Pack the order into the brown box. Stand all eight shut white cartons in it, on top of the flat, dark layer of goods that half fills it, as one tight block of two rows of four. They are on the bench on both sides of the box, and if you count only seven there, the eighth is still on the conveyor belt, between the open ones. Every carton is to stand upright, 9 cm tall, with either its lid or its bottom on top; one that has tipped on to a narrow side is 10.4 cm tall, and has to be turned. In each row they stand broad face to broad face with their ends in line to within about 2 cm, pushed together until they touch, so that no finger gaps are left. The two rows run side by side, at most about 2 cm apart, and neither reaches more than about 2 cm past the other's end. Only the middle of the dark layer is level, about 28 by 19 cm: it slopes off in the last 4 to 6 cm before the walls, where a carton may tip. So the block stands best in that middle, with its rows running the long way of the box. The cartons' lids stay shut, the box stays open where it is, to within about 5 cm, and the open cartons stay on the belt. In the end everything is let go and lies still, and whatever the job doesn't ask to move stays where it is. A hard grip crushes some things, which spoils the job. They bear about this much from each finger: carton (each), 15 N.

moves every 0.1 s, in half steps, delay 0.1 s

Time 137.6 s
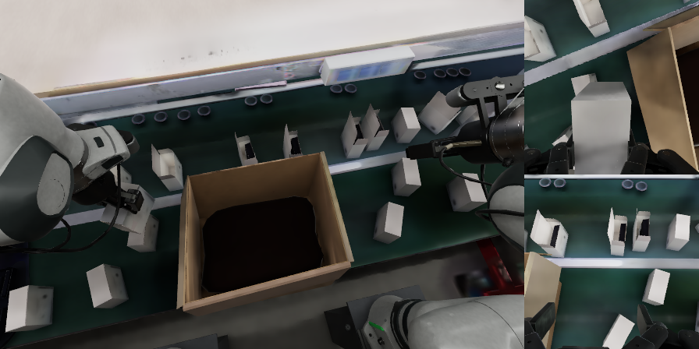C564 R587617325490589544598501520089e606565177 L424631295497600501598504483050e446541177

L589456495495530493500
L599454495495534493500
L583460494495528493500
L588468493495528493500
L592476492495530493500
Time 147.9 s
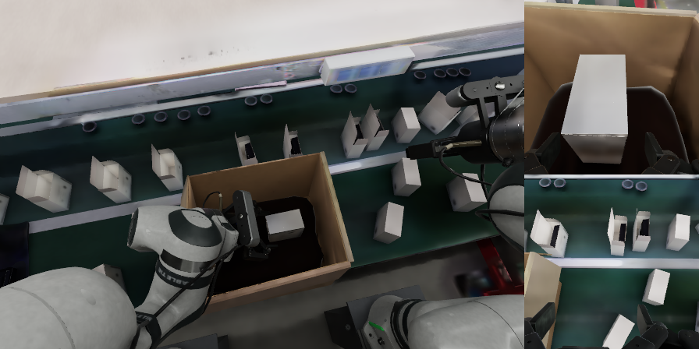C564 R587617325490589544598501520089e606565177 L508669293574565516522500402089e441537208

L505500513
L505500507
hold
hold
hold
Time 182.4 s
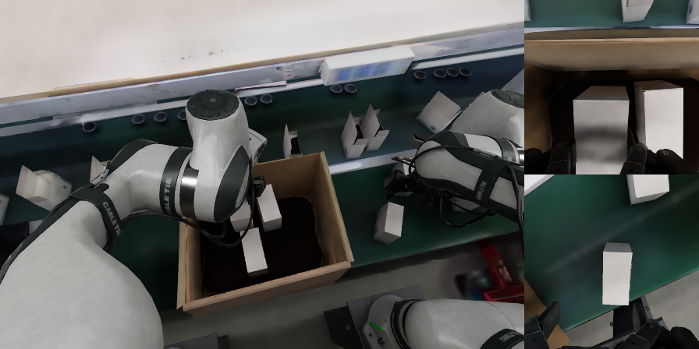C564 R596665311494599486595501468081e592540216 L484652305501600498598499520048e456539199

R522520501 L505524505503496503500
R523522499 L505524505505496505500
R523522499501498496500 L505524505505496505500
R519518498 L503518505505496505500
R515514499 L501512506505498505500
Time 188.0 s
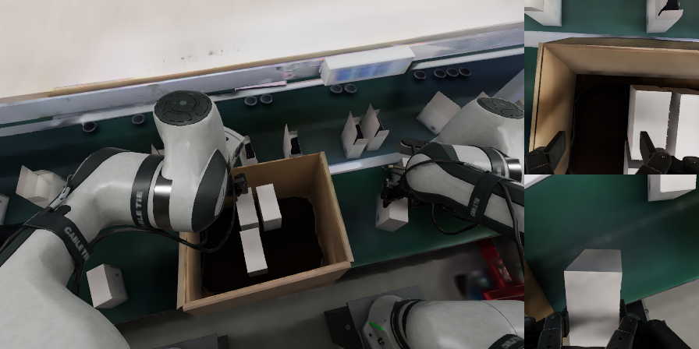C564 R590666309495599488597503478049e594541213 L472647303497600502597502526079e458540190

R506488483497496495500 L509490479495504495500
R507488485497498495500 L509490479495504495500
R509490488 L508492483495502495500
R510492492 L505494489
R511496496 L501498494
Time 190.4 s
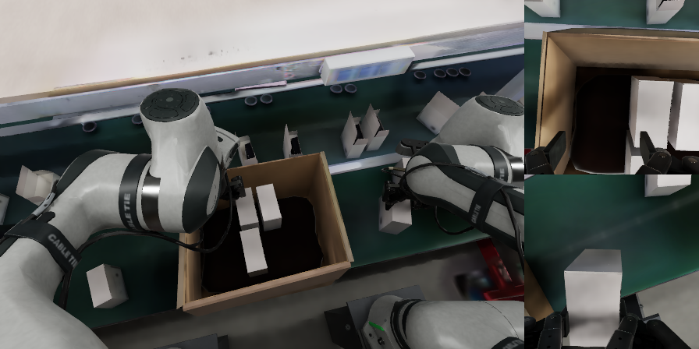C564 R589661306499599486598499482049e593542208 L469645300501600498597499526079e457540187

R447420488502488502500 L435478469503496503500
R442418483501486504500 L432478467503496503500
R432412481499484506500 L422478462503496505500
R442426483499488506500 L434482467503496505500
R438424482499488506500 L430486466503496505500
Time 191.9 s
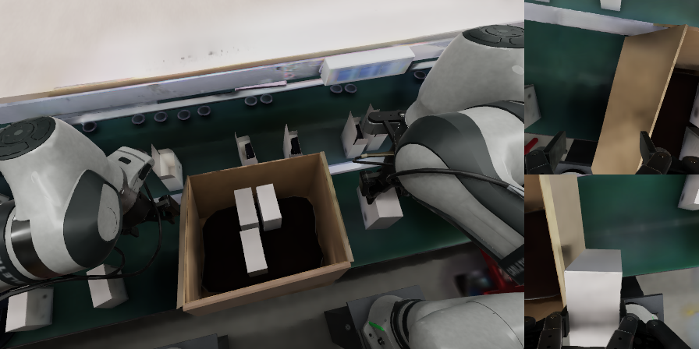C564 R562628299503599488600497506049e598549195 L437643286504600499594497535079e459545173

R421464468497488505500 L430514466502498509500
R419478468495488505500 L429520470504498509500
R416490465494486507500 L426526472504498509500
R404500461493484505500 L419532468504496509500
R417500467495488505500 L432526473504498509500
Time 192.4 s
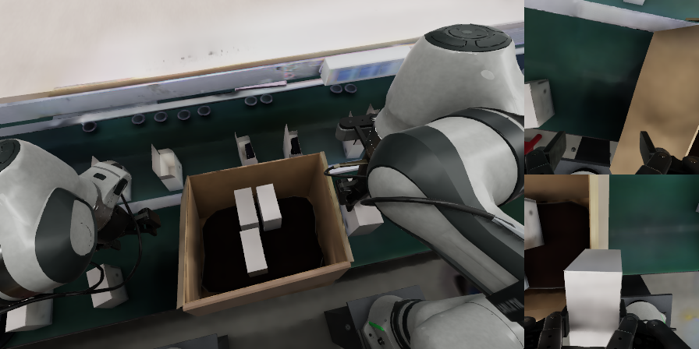C564 R549626294504599488599497514049e600548196 L426647280504600498592497538079e460546172

R414508471495490505500 L430528472504498509500
R411516474496492507500 L428528472504498509500
R401524474496492507500 L421532468504496509500
R416520480496494507500 L432526473504498509500
R416526480497496505500 L433528471502498509500
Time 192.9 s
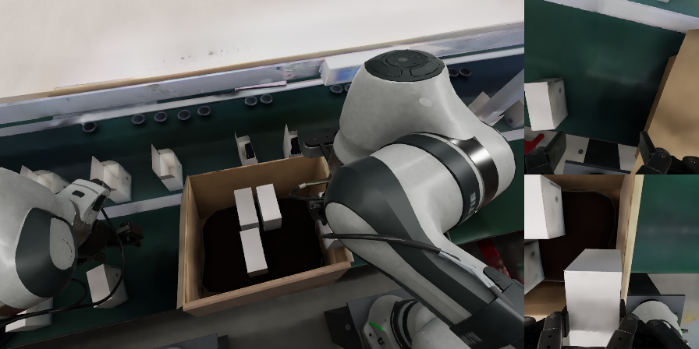C564 R536630288506599487598497520049e599547199 L416653274504600499591497542079e461546172

R414532479498498508500 L429530470502498509500
R405540475498500508500 L421534466502496509500
R421532478499500506500 L432530473502498509500
R425540477497500505500 L433532471500498508500
R425548477496500507500 L429532470500498508500
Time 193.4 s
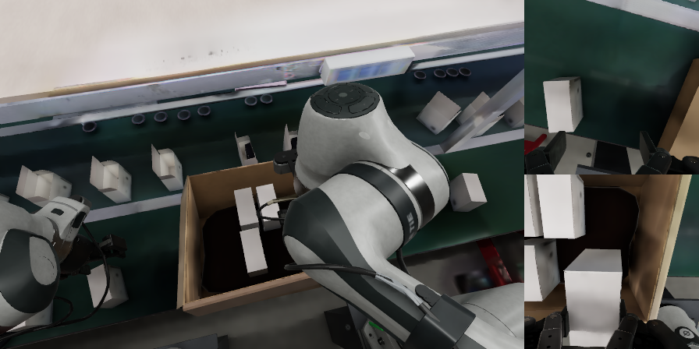C564 R524637284506599488598497522049e596544204 L406659268503600500589497545079e462545174

R423556477496500507500 L425534467500498508500
R435550480496500507500 L435530471501498506500
R449552483497500505500 L440528475499498506500
R460548485497502505500 L446524478499500506500
R468544489497502505500 L449520481499500506500
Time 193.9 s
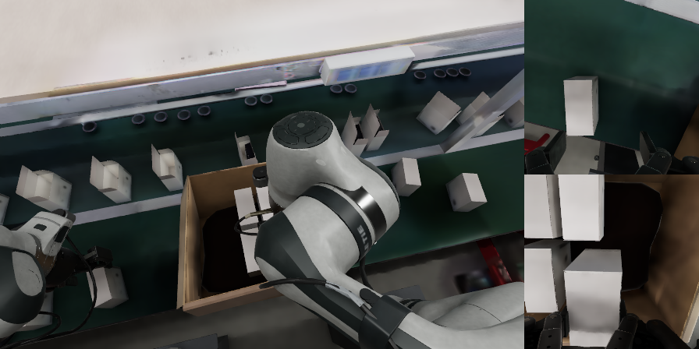C564 R514647282506599488597497522049e592541210 L396664263503600500588497548079e460543178

R472540488496502507500 L453518481501500506500
R474532490498502508500 L458516485500500508500
R475526491498502508500 L462514486500502508500
R477522491499500506500 L466512486498502508500
R480520489499500506500 L468510487499502506500
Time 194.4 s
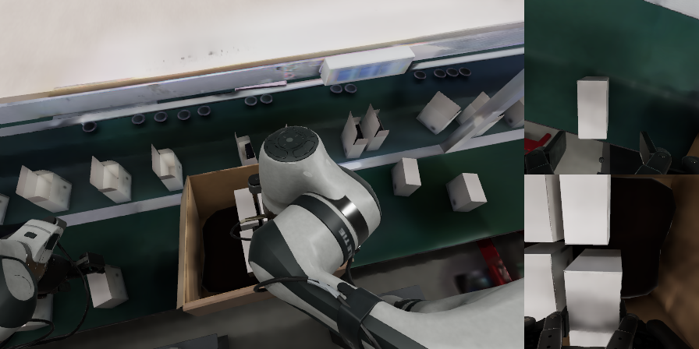C564 R512653281506599487597497522049e590540214 L391667260503600500587497549079e459542181

R480520489499502506500 L468510489499502506500
R479520491499502506500 L468508489501502506500
R481514492499502506500 L469506491500502508500
R483508492499502506500 L475504494500502508500
R485504493499502506500 L479504495498504508500
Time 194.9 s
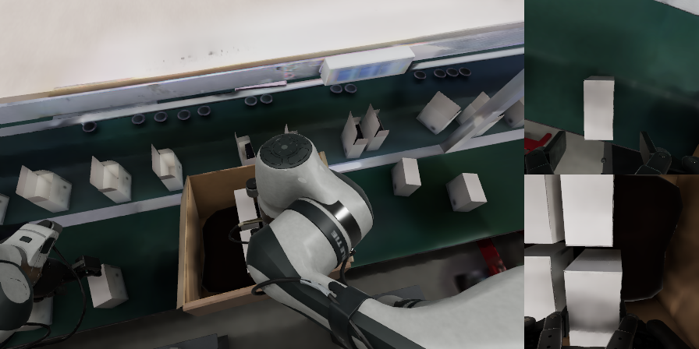C564 R511656281506599487597497522049e588540216 L389668259503600500587497550079e458542182

R485502493501502506500 L480502496498504508500
R489500494 L480502496499504506500
R493500494 L480502496501504506500
L484502497
L490502498
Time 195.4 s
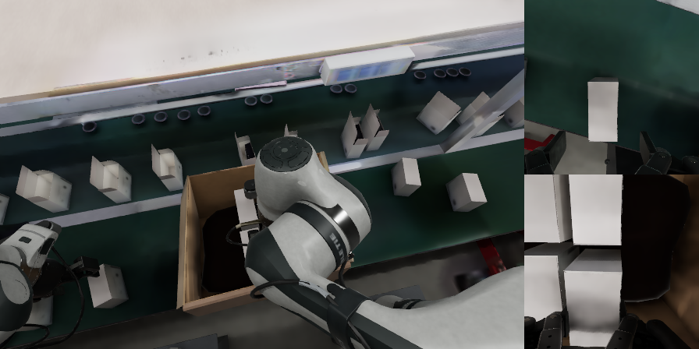C564 R509657280503599486598500521049e588540217 L388668258501600500587499549079e458541183

L496502499
R502498502
R502498502
R504498501
R504498501
hold
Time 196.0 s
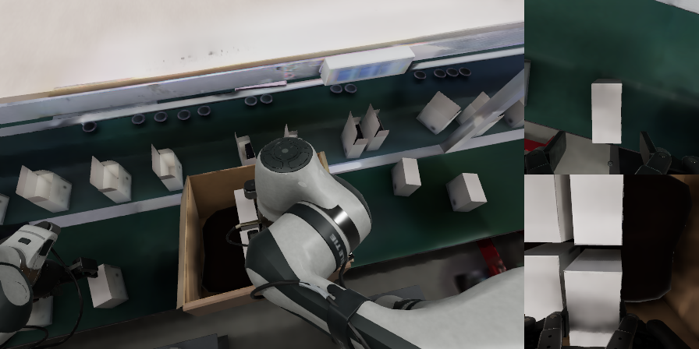C564 R509657280503599487598500521049e589540216 L387669258500600500588500548079e457541183

hold
hold
hold
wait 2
R495508503 L500528500
R493516505 L500558500
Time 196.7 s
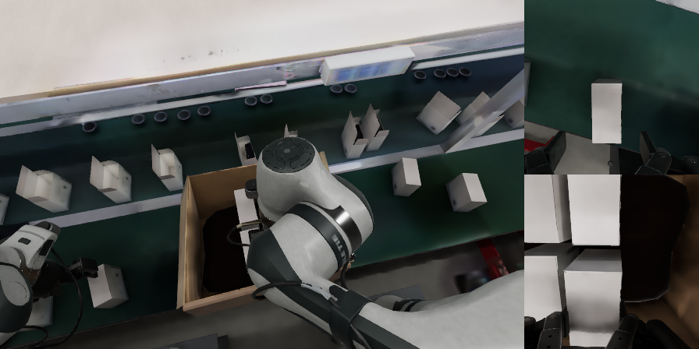C564 R509657280503599487598500521049e589540216 L387669258500600501588500548079e456541185

R490524508 L500586498
R490524508 L500574498
R490528508 L500580498
R488532508 L498582502
R490530510 L498578502
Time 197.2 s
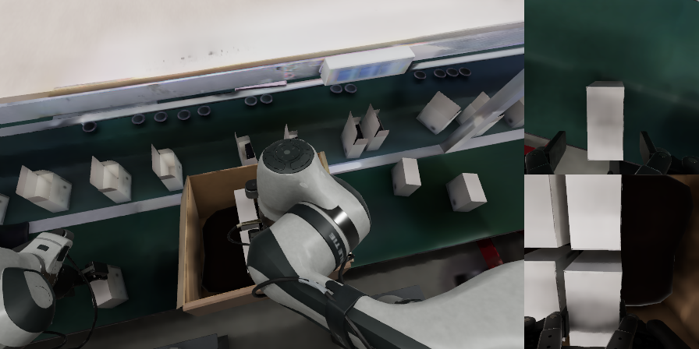C564 R509659281502599487598501521049e588539218 L387681258499600501588500548079e449538192

R490532508 L500574502
R492534507 L500566502
R494532507 L499550504
R497530505 L499538504
R496522507501498496507 L499522506498500500469
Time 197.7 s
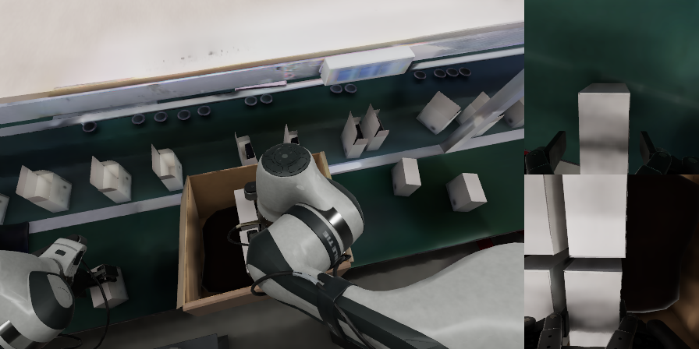C564 R508664281502599486598501520049e586539222 L387693257500600501588500548079e438537204

R496516507501498496507 L498510508498498500469
R496510507501498496505 L498502510498498500472
R496508507 L496500509498498500481
R496508509 L496498509498498500491
R496508509 L496498509
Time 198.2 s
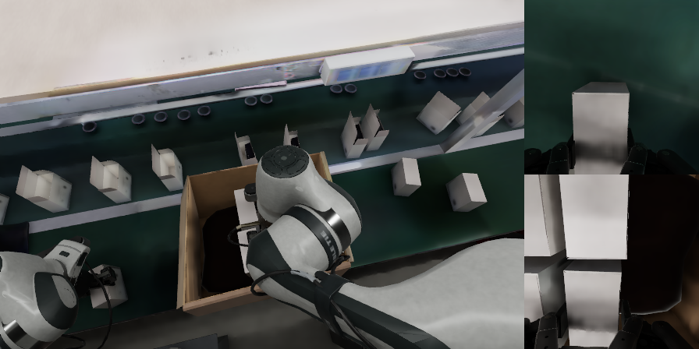C564 R508665281502599486598501521057e585538223 L387695257500600500588500548048e436537206

R496506509 L498500508
R496502507 L501500506
R495500505 L503500505
R495498503 L504500501
L504500499
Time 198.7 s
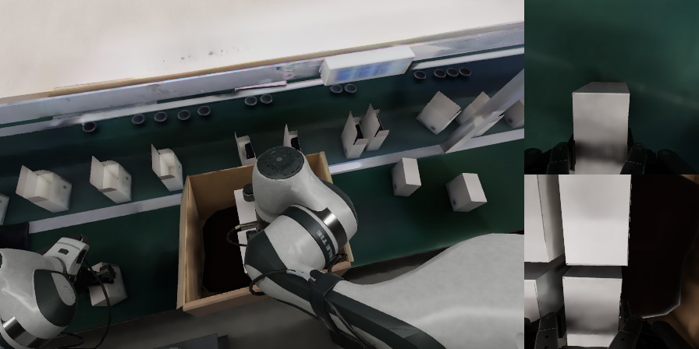C564 R507666282503599486598500521057e584538224 L386695258499600500587500549048e435537207

L504500499
R502466498 L502466498
R502432498 L502432498
R526400512500502500524 L516392510502504500500
R550378525502506500524 L533362519505506503500
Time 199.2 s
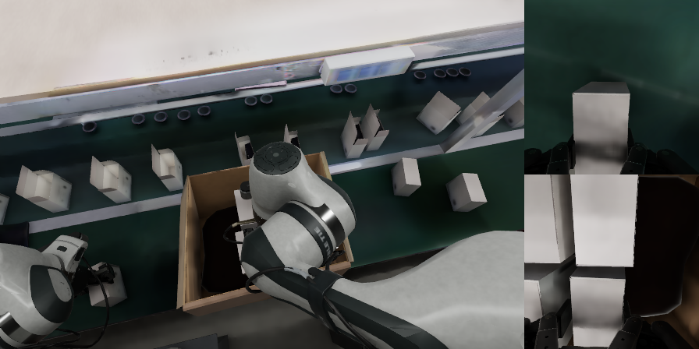C564 R506663282503599486598500521058e585539223 L387692258502600497587500549048e438537204

R565398531502506500521 L542372524507508506500
R564426524502502500512 L543398520507506506500
R556454514 L540430513507504504500
R547472508500496500500 L535454508506502499500
R542480503 L532470505
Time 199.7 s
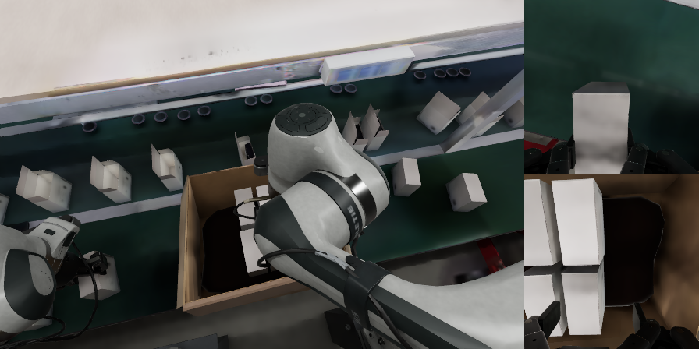C564 R513648289502599489599499516081e590540215 L391673262499600498589502545048e453540187

R537484500 L527478506
R535486498498496502500 L525480508
R535488498 L525480508
R535488498 L523480509505502497500
R536488496 L522478511507502497500
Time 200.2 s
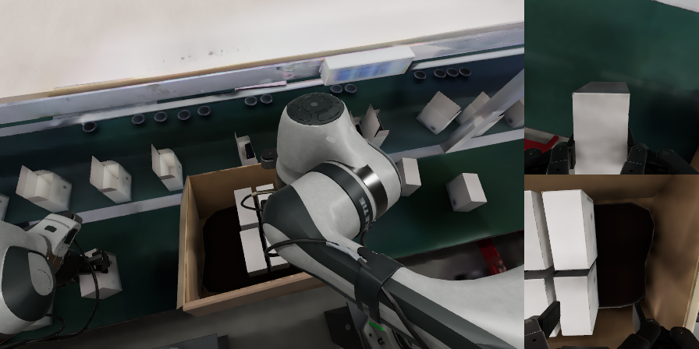C564 R517646292502599489599499515081e590540214 L394669263499600497590502544048e456541182

R530490492 L518482510507500497500
R527492490 L517486508507500497500
R523494487 L513490505
R521496486 L513492505
R521496486 L513494505
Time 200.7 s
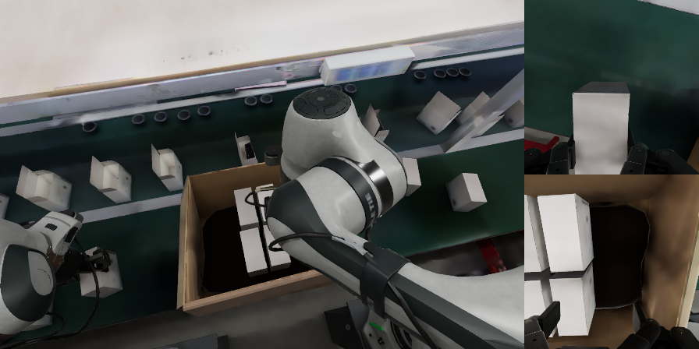C564 R518645293502599489599499515081e591541213 L395668264499600498590502543048e457542181

R517496487 L513494505
R510496490 L510496502
R502498492 L506498499
R497500493 L505500497
R493500494 L503502497
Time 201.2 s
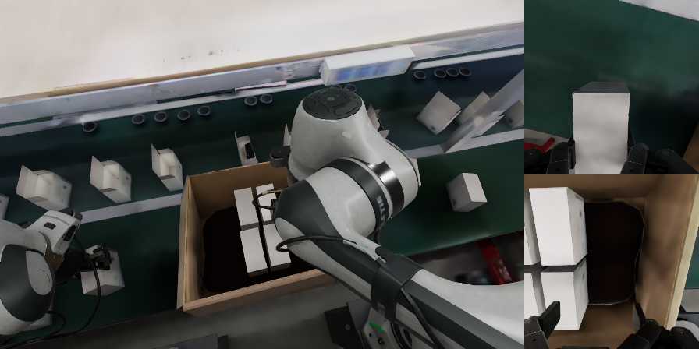C564 R522644292503599489598499517081e592541210 L396666265500600500590500544048e458542180

R493502494 L501504496
R493502496 L500504498
R494502499
R496502499
R496502501
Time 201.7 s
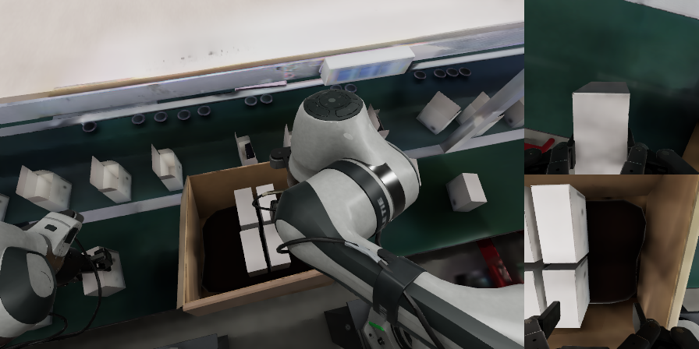C564 R521644291502599488598500517081e593541210 L397667264500600500590500543048e459543179

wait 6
R497498503
R497498503
R497498503
R497498503
R497498503
R497498503
hold
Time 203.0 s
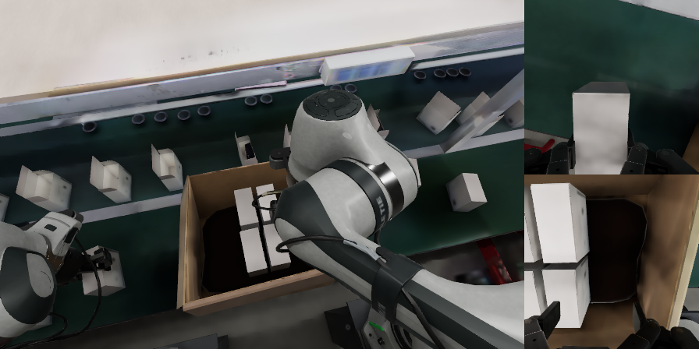C564 R521645291502599488598500517081e593541211 L397667264500600501590500543049e459543178

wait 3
R523494517500504500500 L516480510
R546486533502506500500 L533456519498504500500
R568478546502506498500 L551434530
R563482538 L546438524
R572484536503502497500 L552430526498504500500
R581486534503502495500 L558426525498504500500
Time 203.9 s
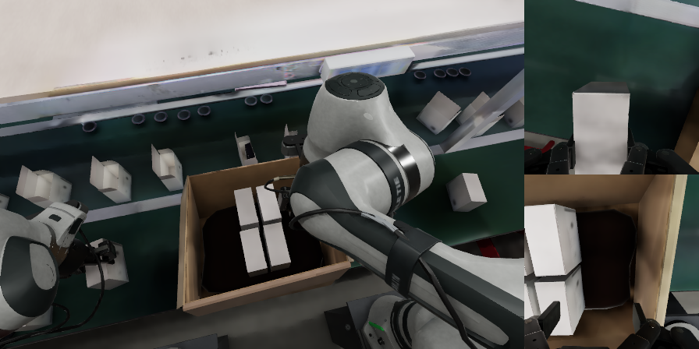C564 R527642298499599488599503513081e593541211 L402660269500600501592500540049e460544175

R594486539503502495500 L566420527
R580490526503502495500 L555434520
R585494525503502495500 L557432521498502500500
R589498526503502495500 L561432520496502499500
R600502530504502493500 L568424525496504499500
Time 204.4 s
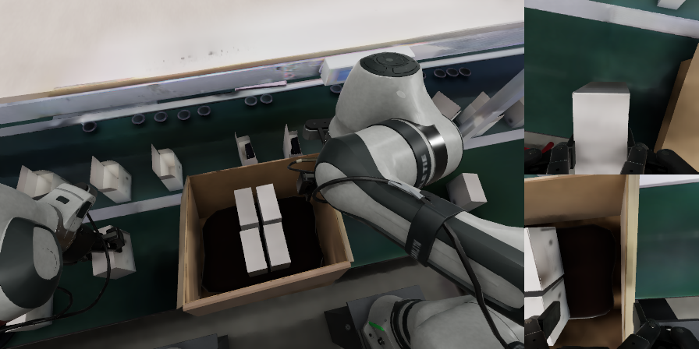C564 R536641306498599490599503510081e593541211 L410651274500600502593500537049e462547171

R583502522501502494500 L555438518
R583506522503502495500 L559436519
R584508527503502495500 L563436520496502499500
R593512533503502495500 L573428524
R576512525503502495500 L560442517
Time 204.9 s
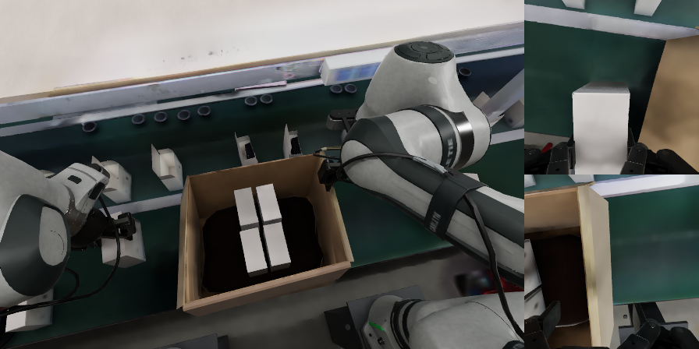C564 R549641312499600491600502507081e593541211 L419641279500600502594500534049e462548168

R576516529505502497500 L562442516494502499500
R579520534505502495500 L568442517494502499500
R588524540505502495500 L577438521494502499500
R572522528 L564448516
R573524530 L568452517494502501500
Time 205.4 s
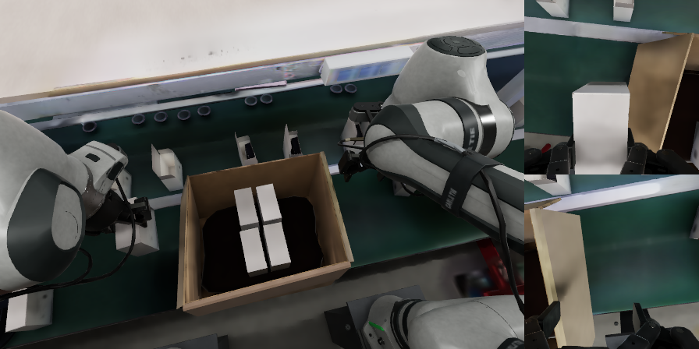C564 R563643320499600493600502503081e593540214 L432631285499600503595500530049e461548168

R577528531503500497500 L576456519494502499500
R586530537505502497500 L587454523492502498500
R570524528 L570464517492502498500
R572526528503502497500 L574470516492502498500
R576528529 L581476516492502498500
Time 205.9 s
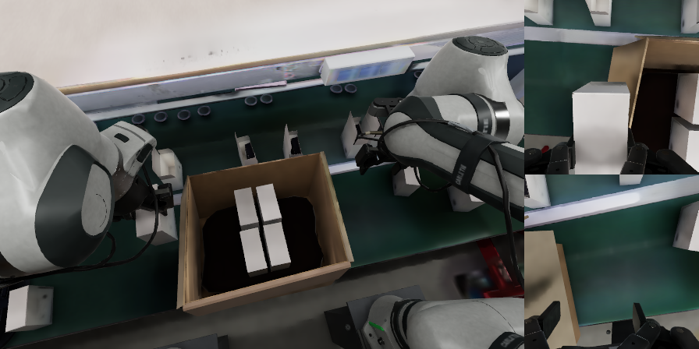C564 R574647326498600494600502500081e592539218 L442626289499600503596500527049e460547169

R584530535503502495500 L594478519492502498500
R568524525 L575482512492500500500
R570526528 L577490513492500500500
R573526532503500497500 L581498516492500498500
R584528539503502497500 L592504520492502498500
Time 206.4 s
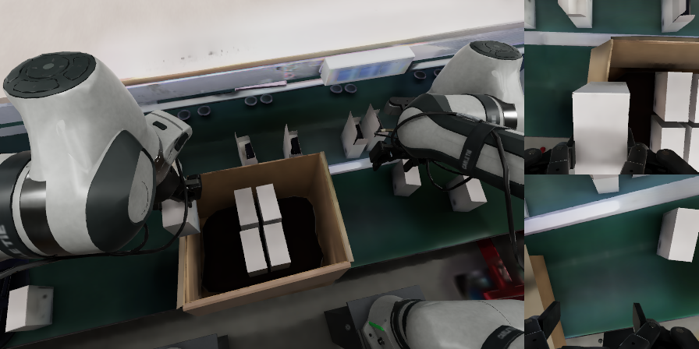C564 R585652331498600495600502497081e592538224 L456624293499600503597500524049e459546172

R567522531 L574502516494502499500
R568524533501500496500 L560524524
R572528536501500494500 L549544529
R583530541503500495500 L546562535498500500500
R589534542503502497500 L536580531
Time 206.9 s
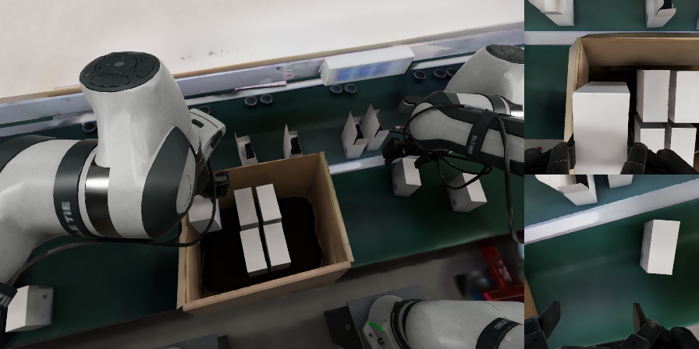C564 R597657337498600497600502494081e593537231 L467629297500600501598500521049e458543178

R591536543 L523592524
R585536541501502496500 L513594515
R566528533 L506572510
R557524529 L505560505
R550520525501498496500 L505550503
